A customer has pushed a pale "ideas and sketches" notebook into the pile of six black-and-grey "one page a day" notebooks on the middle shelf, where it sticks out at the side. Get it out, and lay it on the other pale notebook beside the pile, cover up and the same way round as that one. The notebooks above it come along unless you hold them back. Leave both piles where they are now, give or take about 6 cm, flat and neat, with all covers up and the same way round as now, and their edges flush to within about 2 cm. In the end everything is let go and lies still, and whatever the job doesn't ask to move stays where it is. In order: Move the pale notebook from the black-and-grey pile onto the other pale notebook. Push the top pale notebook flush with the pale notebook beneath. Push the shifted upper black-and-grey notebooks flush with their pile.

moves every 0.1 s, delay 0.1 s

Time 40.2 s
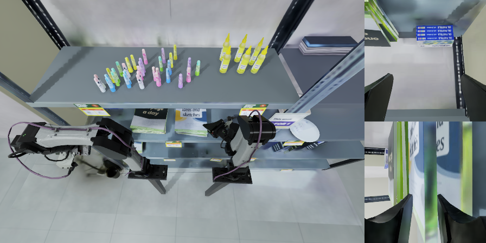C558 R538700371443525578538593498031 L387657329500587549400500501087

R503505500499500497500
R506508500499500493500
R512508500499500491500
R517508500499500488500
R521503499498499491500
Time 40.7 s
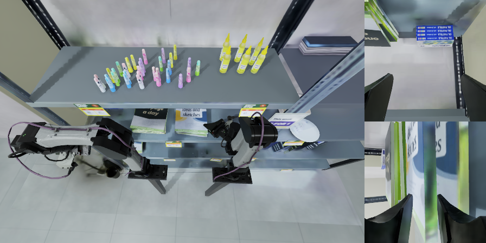C558 R540700372445527579541591497031 L387657329500587549400500501087

R521498495498497493500
R517491493496496496500
R510487492495494498500
R501485491493494499500
R495489489489494500500
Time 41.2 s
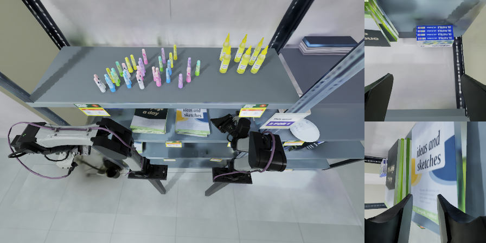C558 R549689376449524583547588503031 L387657329500587549400500501087

R493503487488495500500
R494514488488496500500
R496523488488497500500
R497521490490497500500
R497516492493497499500
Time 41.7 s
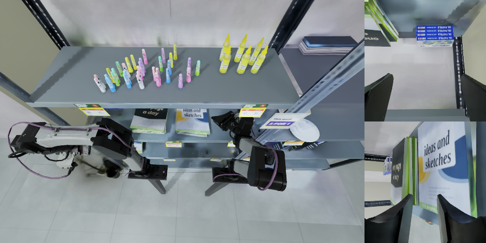C558 R549684374448527581547588500031 L387657329500587549400500501087

R497514493494497499500
R497511495496497499500
R498508497497498500500
R499505498
R500502499
